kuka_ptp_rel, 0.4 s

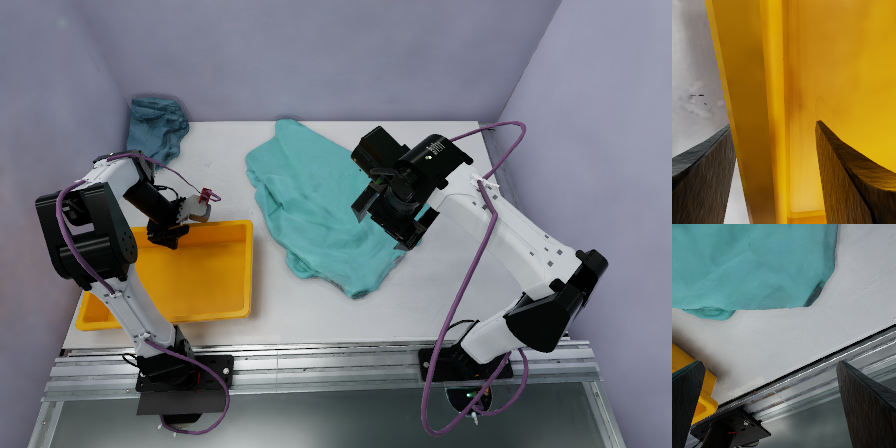R joints 41 88 96 -85 13 81, 224 -114 233, 30 -3 -95, -63 -76 -17, 83. L joints 15 114 82 -68 17 103, 322 377 38, -10 -33 -94, -99 -4 12, 47. Camera -121 -5 853, 50 -3 -86, -3 -100 1

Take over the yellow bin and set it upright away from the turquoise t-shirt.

R: PTP_REL {A1 -0.12, A2 -0.03, A3 0.01, A4 -0.02, A5 0.00, A6 0.01}
R: GRIP(83.2)
L: PTP_REL {A1 0.78, A2 -0.79, A3 3.81, A4 -4.33, A5 -0.45, A6 0.68}
L: GRIP(64.6)
